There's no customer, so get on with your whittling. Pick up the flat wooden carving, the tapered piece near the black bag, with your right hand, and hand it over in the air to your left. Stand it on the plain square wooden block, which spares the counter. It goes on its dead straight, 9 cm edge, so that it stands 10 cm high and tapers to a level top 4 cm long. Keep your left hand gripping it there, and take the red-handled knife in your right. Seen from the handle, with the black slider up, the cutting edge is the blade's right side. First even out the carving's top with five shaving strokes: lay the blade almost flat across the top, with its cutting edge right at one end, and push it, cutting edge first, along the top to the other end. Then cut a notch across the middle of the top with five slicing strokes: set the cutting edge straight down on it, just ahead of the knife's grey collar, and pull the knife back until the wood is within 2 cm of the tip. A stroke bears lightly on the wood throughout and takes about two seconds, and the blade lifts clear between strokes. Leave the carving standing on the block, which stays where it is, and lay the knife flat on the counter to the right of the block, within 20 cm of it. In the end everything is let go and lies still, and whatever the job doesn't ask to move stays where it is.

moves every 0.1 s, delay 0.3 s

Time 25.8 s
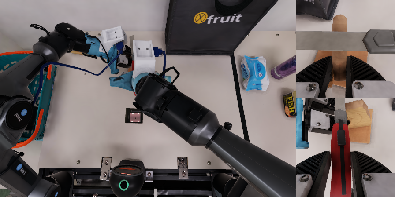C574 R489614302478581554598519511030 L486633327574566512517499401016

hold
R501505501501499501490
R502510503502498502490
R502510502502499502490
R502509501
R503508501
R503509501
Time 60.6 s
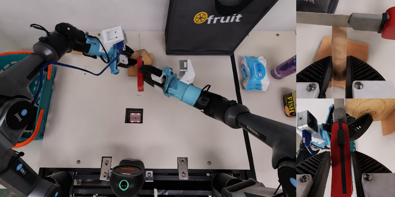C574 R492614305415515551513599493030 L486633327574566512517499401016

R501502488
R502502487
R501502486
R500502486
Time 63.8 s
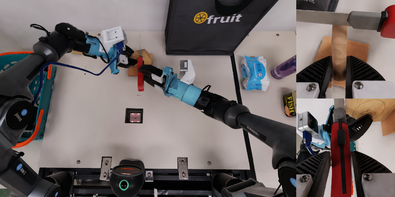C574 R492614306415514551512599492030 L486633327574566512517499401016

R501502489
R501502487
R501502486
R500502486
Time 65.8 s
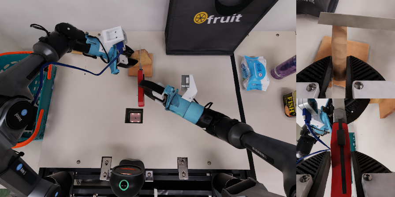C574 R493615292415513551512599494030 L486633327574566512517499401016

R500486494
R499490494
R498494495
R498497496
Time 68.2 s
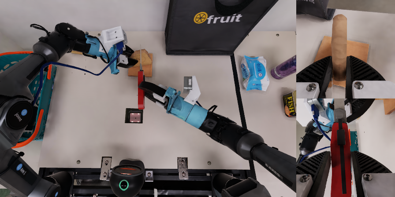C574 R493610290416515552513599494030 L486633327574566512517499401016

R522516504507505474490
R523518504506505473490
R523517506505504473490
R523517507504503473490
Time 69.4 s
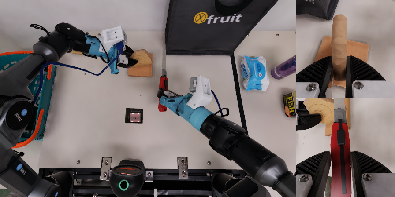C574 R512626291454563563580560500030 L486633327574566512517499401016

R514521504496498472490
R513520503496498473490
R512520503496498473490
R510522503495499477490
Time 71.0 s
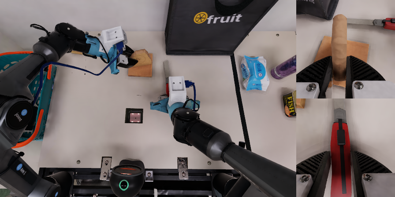C574 R520644292497584554600500505030 L486633327574566512517499401016

R501501502
hold
R500499502
R500499502
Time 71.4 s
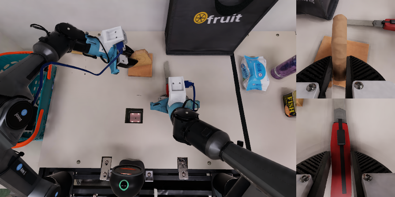C574 R521645292498584553600499505030 L486633327574566512517499401016

hold
hold
hold
R501500500500500500524 L500501500500500500537
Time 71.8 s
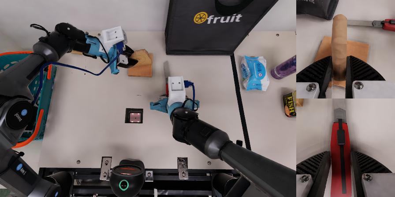C574 R520645293498584554600499505030 L486633327574566512517499401016

R500500500500500500524 L500500500500500500537
R500500499500500500520 L500500499500501500529
L500500498499501500509
L501500498
L501499498
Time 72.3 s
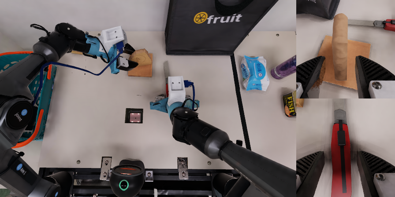C574 R520645293498584554600499505051 L485634328573567513517500402047

L501498498
R501490499502500502500 L495491497500499499500
R501480499504500504500 L488486497501497499500
R500463495508499508500 L476474496503494499500
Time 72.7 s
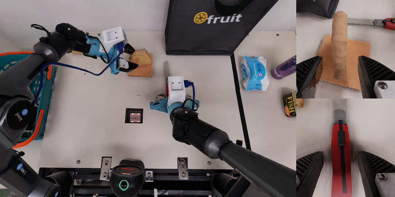C574 R520645293498584554600499505052 L485634327573567512517500401051

R501452490511498511500 L468465495504492499500
R502455487510498511500 L469464495505492499500
R501461487509497509500 L473467496505493499500
R500473489507497507500 L481477496503495499500
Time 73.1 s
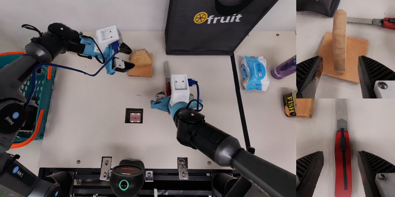C574 R520636293493580559600505505052 L480630326573567515520500402051

R500482490504498505500 L487484497502496499500
R500492493502499503500 L494491497
R500497495 L498494497
R500501496 L500496497
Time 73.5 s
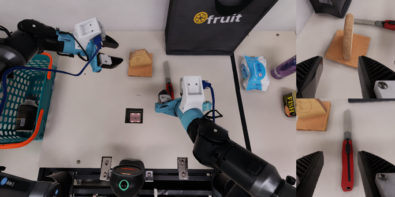C574 R520624290483572567599515508052 L471621326572565524528505404051

R501501497 L501496497
R501501497 L501496498
R501501497 L500495499
R500501498 L500496499
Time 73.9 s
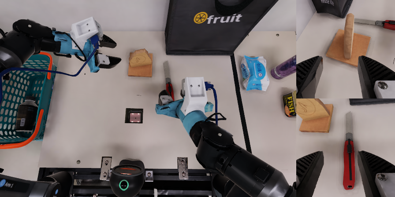C574 R520622289482571568598517509052 L470620326571565525529505404051

L501498499
hold
hold
hold
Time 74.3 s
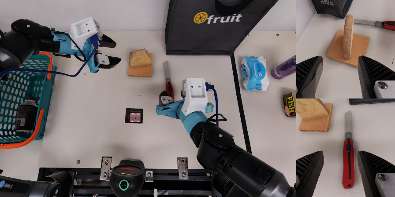C574 R520622289482571568598517509052 L470619325572565525529505404051

hold
hold
hold
hold
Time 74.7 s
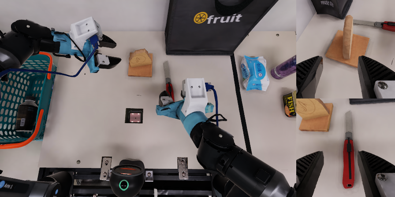C574 R520622289482571568598517509052 L470619325572565525529505404051

hold
hold
hold
hold
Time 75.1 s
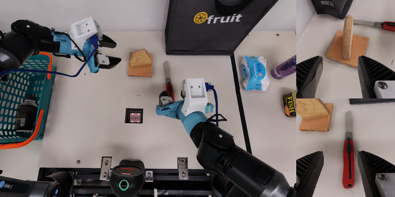C574 R520622289482571568598517509052 L470619325572565525529505404051

hold
hold
hold
hold
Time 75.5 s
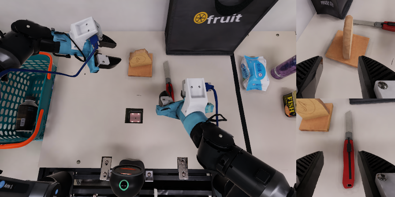C574 R520622289482571568598517509052 L470619325572565525529505404051

done
